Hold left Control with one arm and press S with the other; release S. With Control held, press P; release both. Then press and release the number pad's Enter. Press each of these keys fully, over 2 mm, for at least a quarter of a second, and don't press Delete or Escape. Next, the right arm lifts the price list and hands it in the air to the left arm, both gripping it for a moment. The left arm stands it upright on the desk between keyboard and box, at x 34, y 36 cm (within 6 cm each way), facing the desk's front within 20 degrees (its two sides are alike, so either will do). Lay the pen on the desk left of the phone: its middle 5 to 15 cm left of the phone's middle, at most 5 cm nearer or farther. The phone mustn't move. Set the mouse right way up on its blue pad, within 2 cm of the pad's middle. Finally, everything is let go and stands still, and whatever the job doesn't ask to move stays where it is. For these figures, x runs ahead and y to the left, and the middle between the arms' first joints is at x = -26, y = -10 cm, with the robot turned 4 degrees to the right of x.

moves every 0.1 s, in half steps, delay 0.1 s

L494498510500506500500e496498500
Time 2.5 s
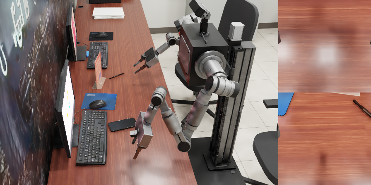C535 R490788742422562492492502600092e613767768 L490786543468595499491498600093e549771539

R498494496 L475494535500524502500e484490501
R498494496 L453486568500546504500e468482503
R500496496 L442478600500564504500e454470502
R500496496 L439472628502580504500e444460504
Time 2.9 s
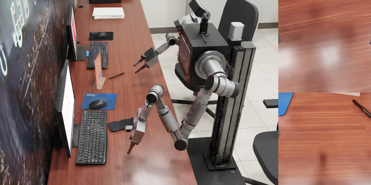C535 R490788742422562492492502600092e613767768 L481783556468594509523499597093e542766540

R500496498 L446468644502588506500e438452506
L460462653504592508500e436442506
L480462655504594506500e436436506
L496462646504590506500e438430508
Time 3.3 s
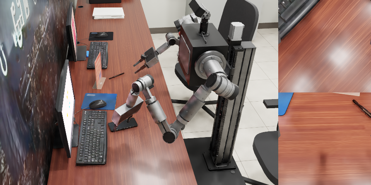C535 R490788742422562492492502600092e613767768 L472777589478593530580500559093e529755541

L509462628506582504500e444428508
L520466609506570502500e452430508
L525472589506558500500e462438507
L521476569508546500500e470446507
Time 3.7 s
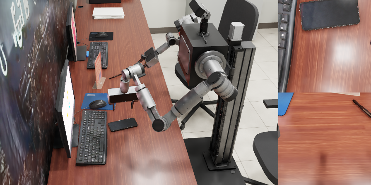C535 R490788742422561492492502600092e613767768 L475771611494592540599500514093e519742542

L516480549506532500500e480460505
L511488528504520500500e488476504
L506494510502508500500e496492502
L502498504
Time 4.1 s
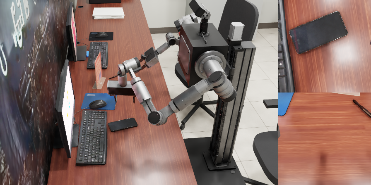C535 R490788742422561492492502600092e613767768 L478767620503590543600500492093e515734543

hold
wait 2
R494510506502498498500e490506504
R477530525506494492500e463516515
R454548548511490486500e429528527
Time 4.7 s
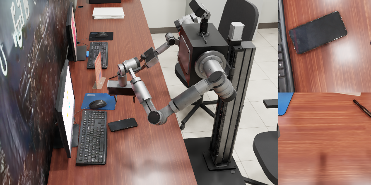C535 R489789743423563491490501599092e610768769 L478767620503590543600500492093e515734543

R435552568511486482500e400530538
R423538579509482482500e382524544
R417512581507480486500e376514545
R421484573500480490500e380500545
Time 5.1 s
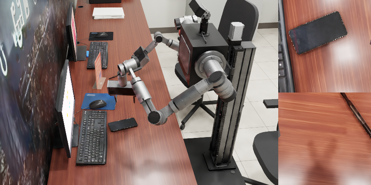C535 R475799758433573488478496597093e591773777 L478767620503590543600500492093e515734543

R432464561496480494500e394490540
R448458544496484500500e421486529
R469470525496492500500e455490516
R488486508e480496507
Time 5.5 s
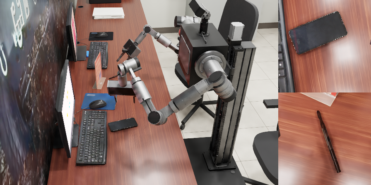C535 R462792769438575477465500594093e571772784 L478767620503590543600500492093e515734543

R498496502
hold
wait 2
R498514504502496496500e492502498
R494548508511488484500e462504491
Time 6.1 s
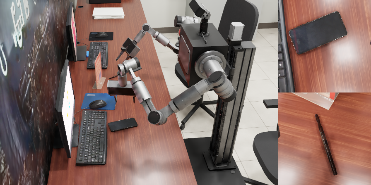C535 R461792770438575477464500593093e567771785 L478767620503590543600500492093e515734543

R492580512519480473500e431504481
R496588510521474465500e411498479
R506580506520470461500e407490478
R510558502515472465500e417486481
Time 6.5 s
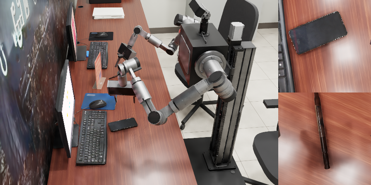C535 R461809772461590479448497585093e554771782 L478767620503590543600500492093e515734543

R506528500509482478500e446488488
R500506500504492492500e478494495
hold
hold
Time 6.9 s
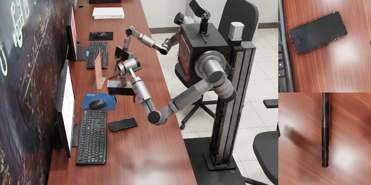C535 R462814772476595481438500579093e544769779 L478767620503590543600500492093e515734543

hold
hold
R500502500500502500460 L500500500500500500460
R500504500500502500460 L500500500500500500460
R500504500500500500460 L500500500500500500460
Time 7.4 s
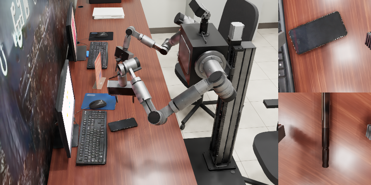C535 R462814772476595481439500579076e544769779 L478767620503590543600500492075e515734543

R500504502500500500460 L500500500500500500462
R498506502500502500473 L500500498500500500476
R498506500500502500486 L500500500500500500489
R500504500498502500495 L500500500500500500495
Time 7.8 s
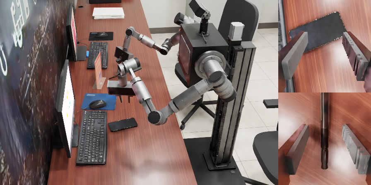C535 R462815772476595482439500579033e544769779 L478767620503590543600500492035e515734543

hold
R500504500
R500506500
R500506500
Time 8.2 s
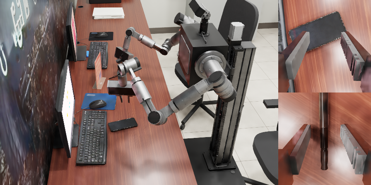C535 R462816772476595481439500580030e544769779 L478767620503590543600500492032e515734543

R500506500
R500504500
R500504500
R500504500
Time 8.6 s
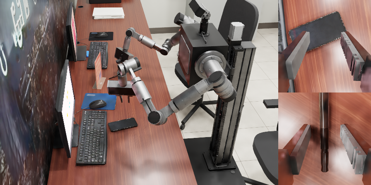C535 R462817772476595481440500580030e545770779 L478767620503590543600500492032e515734543

R500504500
R500506502
R500500500
R500500500
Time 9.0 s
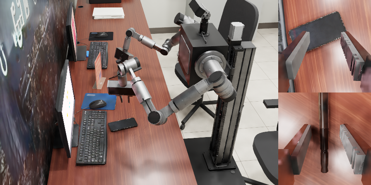C535 R462817772475595481440500580029e545770779 L478767620503590543600500492032e515734543

R502502502
R502498500
R502498500
hold
R500500500500500500471
R500500500500500500471
R502500500500502500482
R500500500500500500493
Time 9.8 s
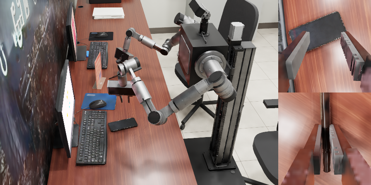C535 R462817772475595481440500580008e545770779 L478767620503590543600500492032e515734543

R500500500500500500493
R500500500500500500493
R500488500
R500474500
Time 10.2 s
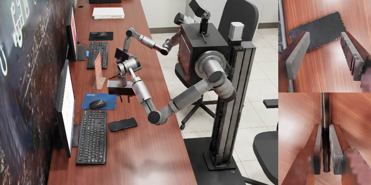C535 R463817772476595481440501580008e544770779 L478767620503590543600500492032e515734543

R487460467498496500493
R472448437498490502493
R469444427498486502493
R467442425498486502493
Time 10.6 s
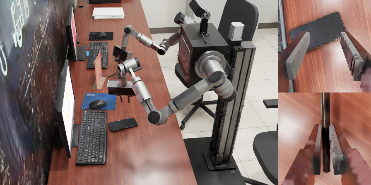C535 R459808764477595479436501577008e539768777 L478767620503590543600500492032e515734543

R480466457498492502493
R494492490
hold
hold
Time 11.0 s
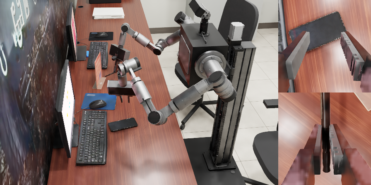C535 R456802756476594476432501573008e532766772 L478767620503590543600500492032e515734543

hold
R497504474498496500493e496502490
R494510402494484500493e486508459
R495512310490468502493e473514423
R506504236486454503493e466512393
R532488193486446505493e463504374
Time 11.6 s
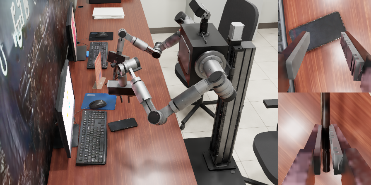C535 R456804720482592466418505557008e528768758 L478767620503590543600500492032e515734543

R564470186488442508493e469496369
R589456207488444510493e477488371
R602454248490450510493e488482383
R593458313492460510493e495482410
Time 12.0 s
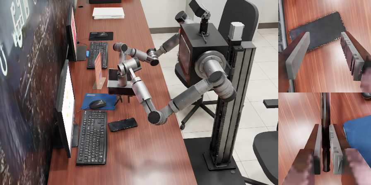C535 R473797658493588453402503518008e523767734 L478767620503590543600500492032e515734543

R564474390496474506493e498488446
R526490461500490502493e499494480
R504498494
hold
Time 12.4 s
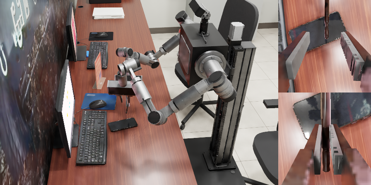C535 R481793644496587451400500507008e522765725 L478767620503590543600500492032e516736544

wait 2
L499552524e510528512
L505648570e533576537
L519664579e540584542
L517582539e523542521
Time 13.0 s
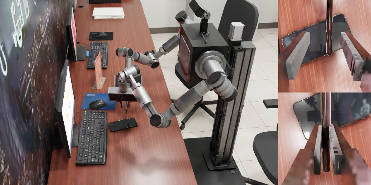C535 R481793644496587451400500507008e522765725 L479786628503590543600500492032e518742547

L504516508
hold
hold
hold
L500500500500500500469
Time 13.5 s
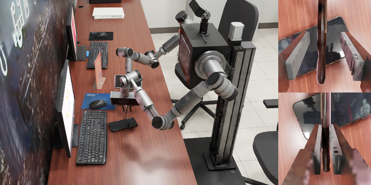C535 R481793644496587451400500507008e522765725 L480792632504590543600500492032e521747550

L500500500500500500469
L500500500500500500479
L502500500500500500493
L502500500500500500493
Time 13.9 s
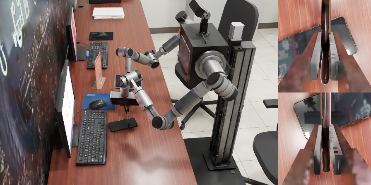C535 R481793644496587451400500507008e522765725 L480792632503590543600500492008e521747550

L500500500500500500493
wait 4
R500500500500500500515
R500500500500500500515
R500500500500500500509
hold
hold
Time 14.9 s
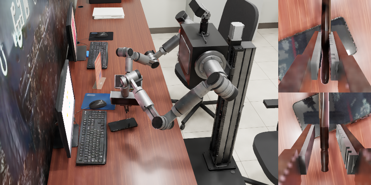C535 R481793644496587451400500508022e523766726 L480792632503590543600500492008e521748549

hold
R500488502488500500500 L500492500510500498493
R500476504478500501500 L502484500522500497493
R500466508472500503500 L502478500528498497493
R502458508466500503500 L500474500532498497493
R502456510464502503500 L500472502536500497493
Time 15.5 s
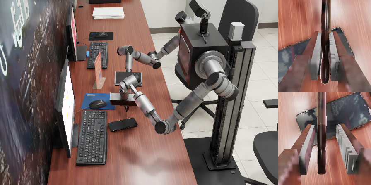C535 R480786645495575434400500507022e528770731 L480787632504579560600500492008e525752544

R500454510464502503500 L500472502538500495493
R500452508464500503500 L502474500536500495493
R502450506464500501500 L502472500534498495493
R502458504470500501500 L500476500530498497493
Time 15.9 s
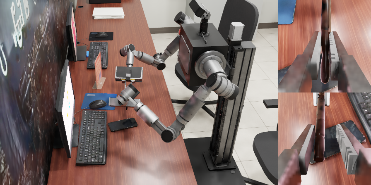C535 R481775647493554416400500508022e535775736 L480780633506560580600500492008e532758539

R502466502476500501500 L500480502524500497493
R500482502488500502478 L502490500512500498493
R500496500498500500478
R500498500500500500488
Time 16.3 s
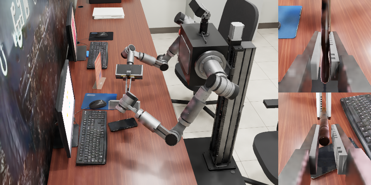C535 R481771647494544410400500507008e539777737 L480778633506550586600500493008e535761538

R500500500500500500493
R500500500500500500493
R500500500500500500493
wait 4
L500500500500500500519
L500500500500500500519
L500500500500500498512
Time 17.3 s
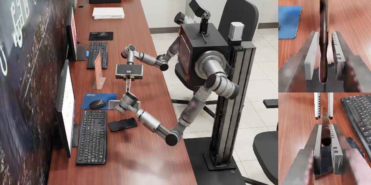C535 R481771647493544411400500508008e539777737 L480778633506550586600501492025e535761538

hold
hold
hold
L498472500
L500444500
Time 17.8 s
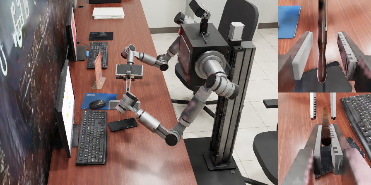C535 R481771647493544411400500508008e539777737 L481776633507551586600499492026e535761538

L498452500498484500475
L496468500494468498475
L500486500496482498485
hold
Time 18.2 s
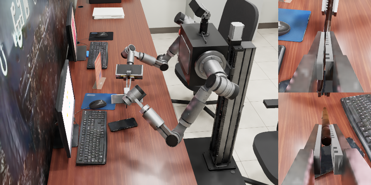C535 R481771647493544411400500508008e539777737 L480768633497552585600498505001e536761536

hold
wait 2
L486512489498492498500e506504496
L450542456494472492500e523512483
L409578406491448486500e541522470
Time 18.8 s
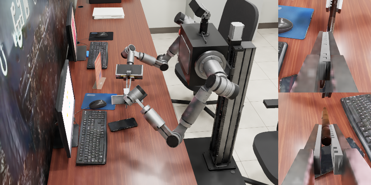C535 R481771647493544411400500508008e539777737 L477770631492553584599497511000e538762535

L387608356487430485500e560528458
L389626314485420485500e572528451
L406622284482420489500e576522449
L432608275480426495500e574514451
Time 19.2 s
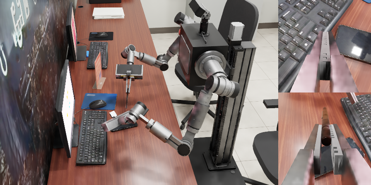C535 R481771647493544411400500508008e539777737 L452796591453565560573491567000e552767525

L458584292480438499500e568510457
L478556337484456501500e551504468
L494530404492476502500e531502481
L499512464496490500500e512502492
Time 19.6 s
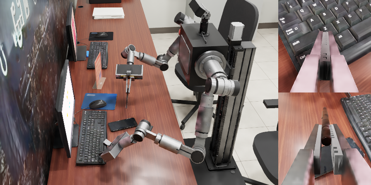C535 R481771647493544411400500508008e539777737 L445808556436569533546500589000e562769518

L500504494
hold
hold
hold
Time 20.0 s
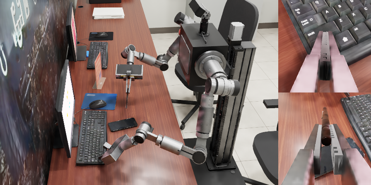C535 R481771647493544411400500508008e539777737 L445809555436570532544500590000e564769517

L500502500
L502502498
L502504498
L502504498
L502504498
L502504498500502502500
L502504498
L502504496
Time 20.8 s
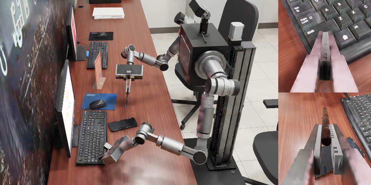C535 R481771647493544411400500508008e539777737 L446810555435569532545501589000e564769517

L502504498
L500504500
L500504500
L500504500
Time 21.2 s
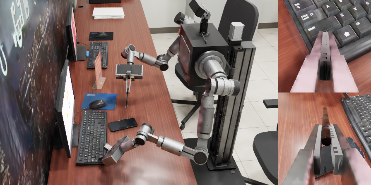C535 R481771647493544411400500508008e539777737 L446811554435569532545501589000e565769517

L500506498
L500506500
hold
L500504500
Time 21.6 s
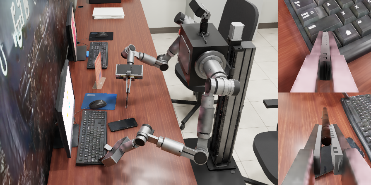C535 R481771647493544411400500508008e539777737 L446812554435569532545501589000e565769517

L500504500
L500504500
L500500500
L500500500
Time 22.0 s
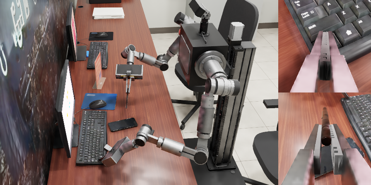C535 R481771647493544411400500508008e539777736 L446812554435569532545501589000e565769517

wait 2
R492502492500502498493e498498496
R475510471500508492493e491494482
R456518444501516484493e481488463
R441526418505522478493e474480447
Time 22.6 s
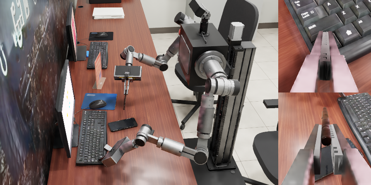C535 R477772643491545411401505513008e537776734 L446812554435569532545501589000e565769517

R434536397507526478493e466472435
R434544381509528480493e469464427
R443548376515528485493e467456421
R451548378516528491493e471450419
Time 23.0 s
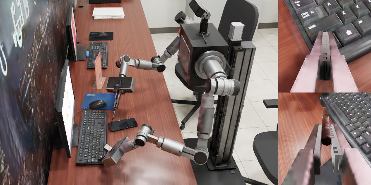C535 R463781620481553417408519534008e531769720 L446812554435569532545501589000e565769517

R456542386516526499493e477446419
R468536395518522507493e483444423
R473526413515518515493e491448432
R479514427513514519493e496452442
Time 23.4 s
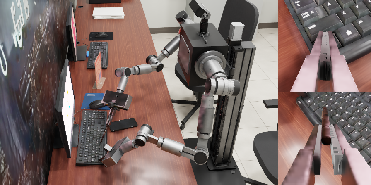C535 R453792595463563431417511554008e527757702 L446812554435569532545501589000e565769517

R486506443509510516493e500460452
R491502462507506514493e501470466
R495500478504504508493e501482480
R498498490e500492492
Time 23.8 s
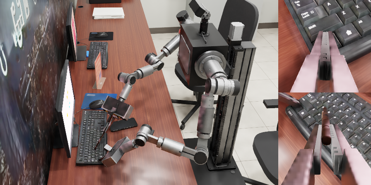C535 R451793586454562437419500559008e527751695 L446812554435569532545501589000e565769517

hold
hold
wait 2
R500502498
R498504498
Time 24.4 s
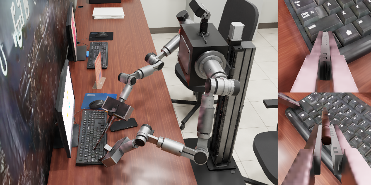C535 R451793586453562437420500560008e527750693 L446812554435569532545501589000e565769517

R498504496
R498506496
R498506496
R500504498
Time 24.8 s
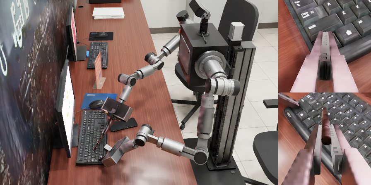C535 R450794585453562437420500560008e527749693 L446812554435569532545501589000e565769517

R500500498
hold
hold
hold
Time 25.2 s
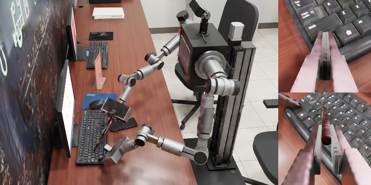C535 R450794585453562437420500560008e526749693 L446812554435569532545501589000e565769517

hold
R500502498
R498504496
R498504496
R500506496
R498506498
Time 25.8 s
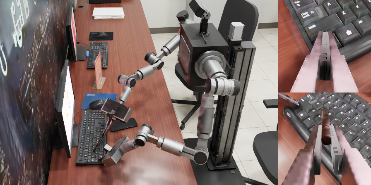C535 R450795584453562437420500560008e526748692 L446812554435569532545501589000e565769517

R498506498
R498506498
R500504498
R500504498
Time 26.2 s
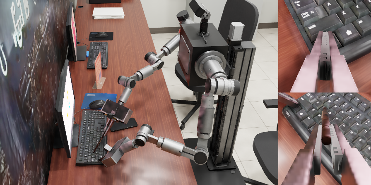C535 R450796584453562437420500560008e526747691 L446812554435569532545501589000e565769517

R498506496
R498506496
R498504498
R498504498
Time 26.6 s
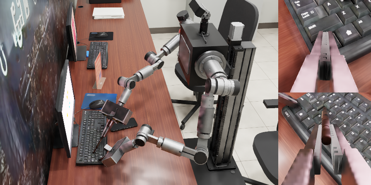C535 R449797583453562437420499560008e526746691 L446812554435569532545501589000e565769517

R498506498
R500506498
R500500500
hold
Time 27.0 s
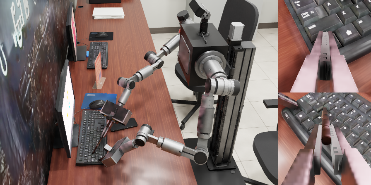C535 R449797582453562437420500560008e526746690 L446812554435569532545501589000e565769517

hold
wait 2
R498502498
R498506498
R500506498
